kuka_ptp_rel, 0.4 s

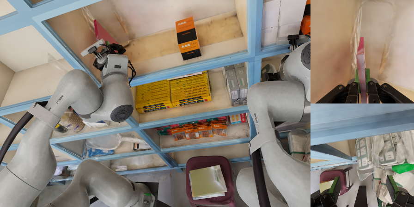R joints -4 -64 -8 -161 -3 125 -5, 346 -361 284, 48 1 -88, -3 -100 -3, 87. L joints -26 -53 0 -151 94 131 -106, 451 246 495, 92 39 -3, 39 -91 13, 12. Camera -158 -197 1006, 51 34 -79, 10 -94 -33

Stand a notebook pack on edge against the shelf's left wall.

R: GRIP(87.5)
L: PTP_REL {A1 0.35, A2 0.59, A3 0.06, A4 -0.86, A5 3.06, A6 -0.13, A7 -3.17}
L: GRIP(0.0)
